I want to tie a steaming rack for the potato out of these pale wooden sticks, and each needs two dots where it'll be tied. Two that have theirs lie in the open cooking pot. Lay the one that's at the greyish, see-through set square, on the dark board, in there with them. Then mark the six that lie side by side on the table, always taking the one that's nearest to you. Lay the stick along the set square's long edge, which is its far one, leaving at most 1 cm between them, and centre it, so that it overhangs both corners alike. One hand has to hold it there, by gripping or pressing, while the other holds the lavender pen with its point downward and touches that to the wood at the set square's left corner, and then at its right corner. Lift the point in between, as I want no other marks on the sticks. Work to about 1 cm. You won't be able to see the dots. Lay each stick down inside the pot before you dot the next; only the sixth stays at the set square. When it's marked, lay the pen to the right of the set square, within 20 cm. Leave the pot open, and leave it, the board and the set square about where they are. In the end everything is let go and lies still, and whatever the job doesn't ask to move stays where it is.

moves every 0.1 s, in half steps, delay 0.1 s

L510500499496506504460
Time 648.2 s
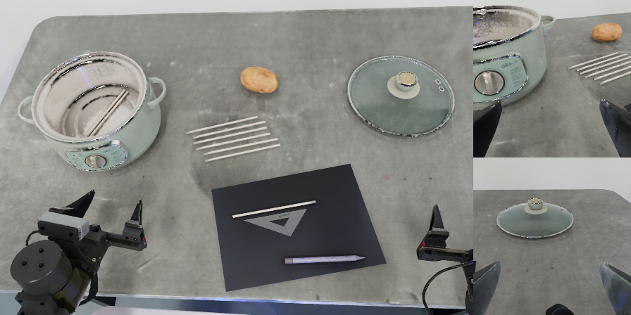C560 R582648309513524596599501487089 L438651320519530594598503479088

L520500499492512507460
L534498498489522513460
L542496497485530517476
L550496496483534517488
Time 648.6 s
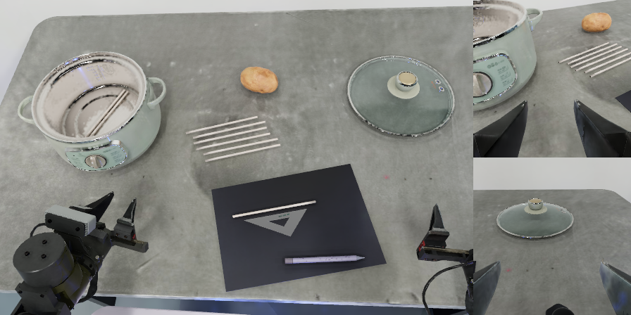C560 R582648309513524596599501487089 L443651320528539588594508467033

L552498494483534519500
L552500494483534519500
L550500494483534519500
L550500494483536519500
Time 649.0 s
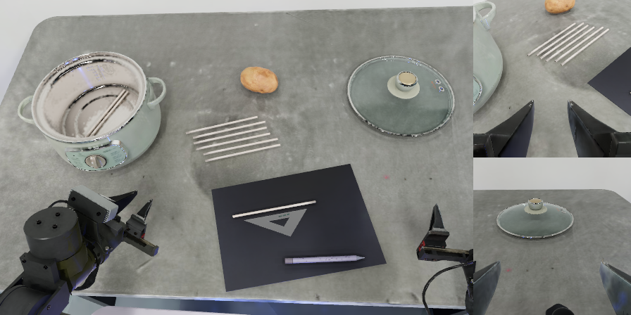C560 R582648309513524596599501487089 L453651319541554573582514444030

L550502494483536517500
L550504494481536517500
L550504494481536519500
L554506496483536519500
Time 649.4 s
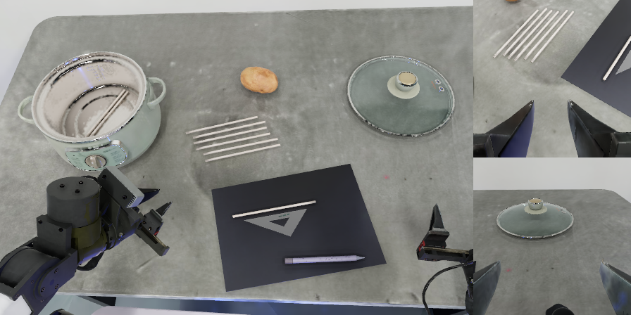C560 R582648309513524596599501487089 L461651319547566558568514428030

L558510496483536517500
L560512498481534517500
L560510498481534517500
L558514498481536517500
